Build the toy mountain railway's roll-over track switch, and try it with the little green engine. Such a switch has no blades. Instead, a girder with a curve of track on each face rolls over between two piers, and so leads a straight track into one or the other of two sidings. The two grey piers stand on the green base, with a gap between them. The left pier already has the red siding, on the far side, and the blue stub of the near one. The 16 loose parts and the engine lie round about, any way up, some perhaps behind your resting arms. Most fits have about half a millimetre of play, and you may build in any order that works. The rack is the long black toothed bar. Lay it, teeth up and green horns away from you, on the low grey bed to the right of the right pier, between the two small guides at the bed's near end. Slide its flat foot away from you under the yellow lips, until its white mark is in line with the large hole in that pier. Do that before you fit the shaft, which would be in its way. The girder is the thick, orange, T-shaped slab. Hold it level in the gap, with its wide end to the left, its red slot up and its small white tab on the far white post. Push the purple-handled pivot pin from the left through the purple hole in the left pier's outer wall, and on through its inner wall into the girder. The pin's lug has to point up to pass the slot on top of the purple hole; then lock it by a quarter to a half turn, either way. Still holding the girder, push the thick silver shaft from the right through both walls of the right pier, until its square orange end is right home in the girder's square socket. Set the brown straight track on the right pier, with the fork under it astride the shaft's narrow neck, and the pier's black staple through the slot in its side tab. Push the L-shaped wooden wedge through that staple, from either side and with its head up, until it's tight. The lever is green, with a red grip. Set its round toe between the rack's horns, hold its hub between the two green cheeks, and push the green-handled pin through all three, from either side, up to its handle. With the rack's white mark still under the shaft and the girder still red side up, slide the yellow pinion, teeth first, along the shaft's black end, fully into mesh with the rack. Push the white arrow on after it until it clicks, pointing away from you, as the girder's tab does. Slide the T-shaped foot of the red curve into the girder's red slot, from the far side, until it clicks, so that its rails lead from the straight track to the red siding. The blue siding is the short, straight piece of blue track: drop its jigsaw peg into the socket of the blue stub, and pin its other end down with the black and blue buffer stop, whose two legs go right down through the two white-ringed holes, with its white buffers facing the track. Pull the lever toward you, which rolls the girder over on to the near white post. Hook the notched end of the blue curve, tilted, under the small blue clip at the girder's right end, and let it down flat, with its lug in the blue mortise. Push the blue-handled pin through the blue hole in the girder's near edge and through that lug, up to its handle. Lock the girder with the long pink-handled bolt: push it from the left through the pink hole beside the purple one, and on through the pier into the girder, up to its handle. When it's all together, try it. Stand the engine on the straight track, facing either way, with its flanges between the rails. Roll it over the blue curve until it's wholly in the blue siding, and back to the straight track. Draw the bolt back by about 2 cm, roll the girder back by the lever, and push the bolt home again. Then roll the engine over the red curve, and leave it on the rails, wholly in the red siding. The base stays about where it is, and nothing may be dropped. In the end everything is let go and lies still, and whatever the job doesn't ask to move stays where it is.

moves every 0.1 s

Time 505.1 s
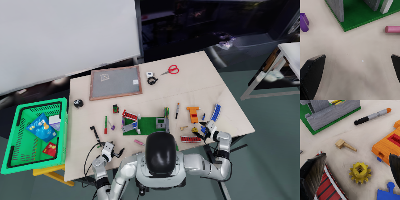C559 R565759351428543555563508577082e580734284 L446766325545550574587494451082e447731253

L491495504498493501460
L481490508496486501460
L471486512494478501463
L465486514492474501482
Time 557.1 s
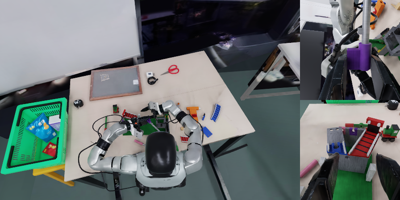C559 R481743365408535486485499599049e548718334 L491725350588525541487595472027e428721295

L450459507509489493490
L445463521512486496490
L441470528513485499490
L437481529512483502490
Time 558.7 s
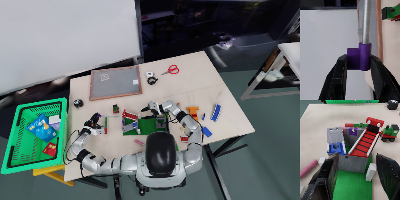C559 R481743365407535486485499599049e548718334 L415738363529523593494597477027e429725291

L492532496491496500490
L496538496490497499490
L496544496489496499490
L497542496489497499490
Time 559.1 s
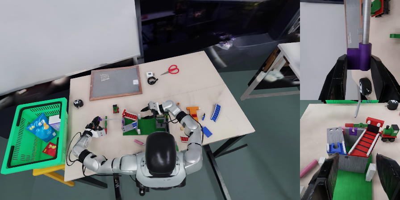C559 R481743365407535486485499599049e548718334 L414750362525531592498595468027e429726292

L498536495490498500490
L499522496493499500490
L499513496495500501490
L500505497497500501490
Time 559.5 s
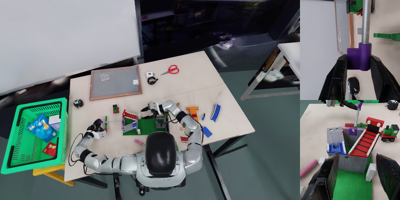C559 R481743365407535486485499599049e548718334 L414757362523536590500593463027e430727294

L500504497497501501490
L500501498
hold
L500502498
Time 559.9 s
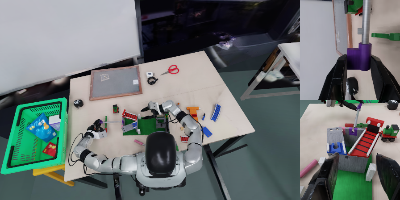C559 R481743365407535486485499599049e548718334 L414757362524538590500592461027e430727294

hold
hold
hold
hold
L501500499501500501490
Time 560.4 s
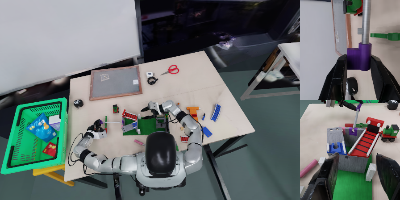C559 R481743365407535486485499599049e548718334 L414757361524538589499592461027e430727293

L502500499
L503499501
L504497503
L503497502
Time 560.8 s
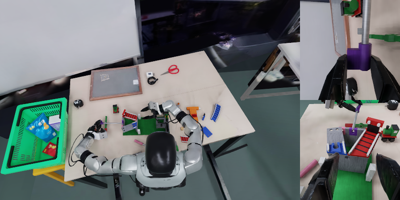C559 R481743365407535486485499599049e548718334 L414758361524539589497592460027e430728292

L503497502
L503497501
L504498501
L504498501
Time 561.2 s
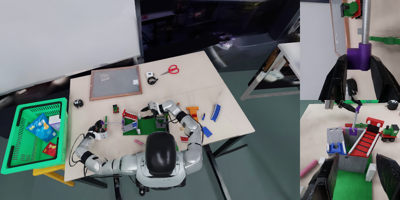C559 R481743365407535486485499599049e548718334 L415758361524539589497592460027e430729290

L504497502
L504497502
L505497502
L506497501
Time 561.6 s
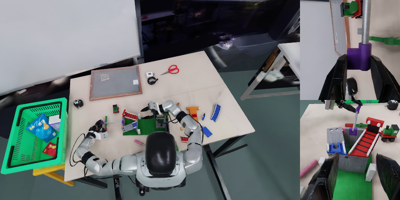C559 R481743365407535486485499599049e548718334 L416758361522539589497592460027e431730289

L507497501
L508497501
L509497502502501498490
L511497502502502498490
